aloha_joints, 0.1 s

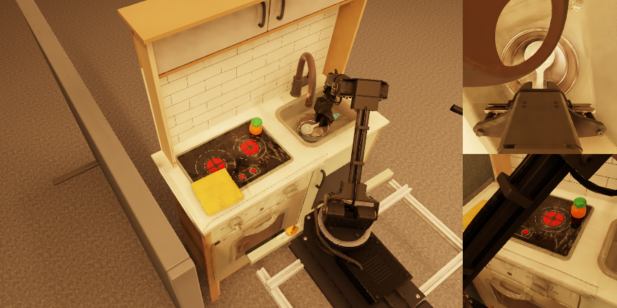R joints -38 46 -11 7 57 -119, 330 -243 36, 1 9 -100, 97 -24 -1, 21. Camera -172 385 853, 52 -31 -79, -52 -86 0
[-0.661, 0.804, -0.196, 0.130, 1.002, -2.074, 0.37]

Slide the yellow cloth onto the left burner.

[-0.662, 0.742, -0.183, 0.124, 1.055, -2.071, 0.37]
